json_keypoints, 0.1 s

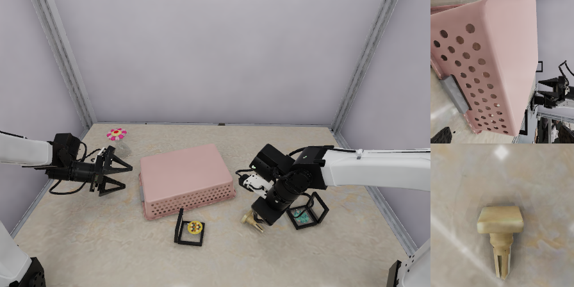R 214 -130 82, 20 22 -96, 71 -70 -1, 45. L 327 281 99, 21 -89 -41, -5 -43 90, 96. Camera -170 11 650, 77 -1 -64, 0 -100 2
{"right": {"points": [190.0, -155.9, 196.7, 190.9, -107.2, 82.4, 237.1, -152.8, 81.7]}, "left": {"points": [301.2, 387.1, 148.1, 323.7, 255.8, 151.3, 329.7, 305.3, 46.9]}}

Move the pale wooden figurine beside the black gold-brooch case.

{"right": {"points": [200.0, -147.9, 171.9, 203.5, -94.7, 59.4, 250.6, -141.2, 58.4]}}
